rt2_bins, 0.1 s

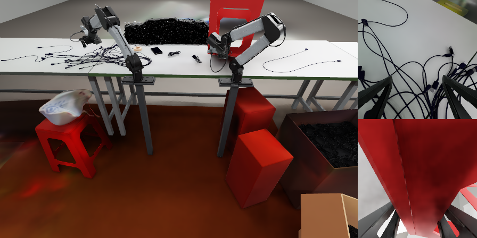R 217 -262 118, 84 -35 -42, 41 -10 91, 59. L 408 773 84, 47 53 -70, 75 -66 0, 98. Camera -1057 -5 598, 76 4 -65, 5 -100 -1

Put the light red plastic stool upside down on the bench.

0 125 129 123 121 127 132 204 128 128 128 128 128 128 0
